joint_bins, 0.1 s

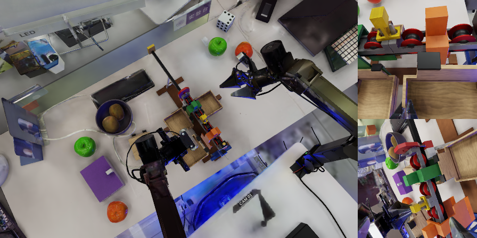R joints 4 90 88 -49 -42 56, 392 -160 251, 39 70 -60, -42 -45 -79, 75. L joints -19 105 86 -43 48 67, 364 40 160, 2 -80 -60, -99 7 -12, 3. Camera 277 158 1062, 17 -16 -97, -63 -77 1

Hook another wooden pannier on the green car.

127 131 129 129 134 118 230 127 137 136 120 124 130 0
